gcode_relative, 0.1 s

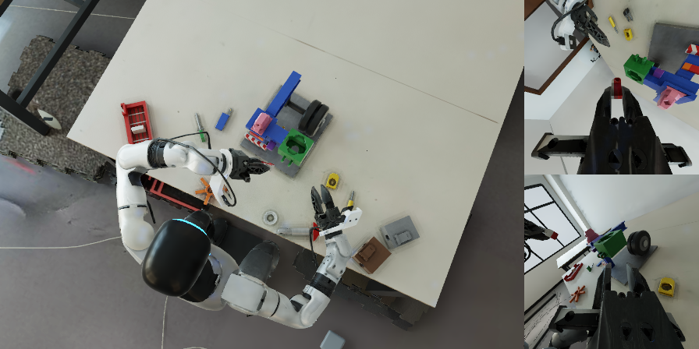R 322 -203 145, 75 66 4, 59 -64 -50, 26. L 294 -55 257, 42 -72 -56, 36 69 -62, 16. Camera 27 -169 1398, 21 9 -97, 41 -91 0

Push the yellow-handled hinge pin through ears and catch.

T1 G91 G1 X-0.3 Y-15.8 Z-15.0 A-6.1 B3.2 C-3.3 S26.3
T2 G91 G1 X0.9 Y-2.7 Z-8.5 A5.7 B-4.6 C-2.2 S0.0
